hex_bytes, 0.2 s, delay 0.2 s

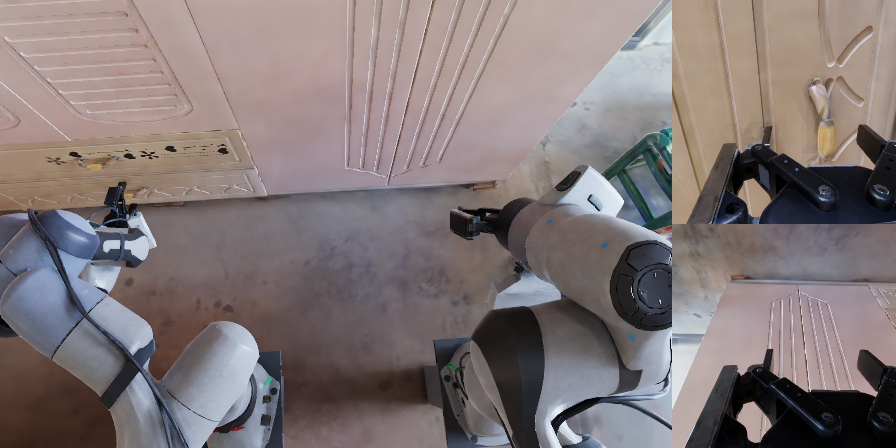R 234 639 232, -4 86 50, -100 0 -8, 88. L -632 1210 498, -4 38 92, 1 93 -38, 88. Camera 1445, -1 95 31, 100 1 0

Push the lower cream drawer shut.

8008008008008008000108037FB8127F17F57FB001
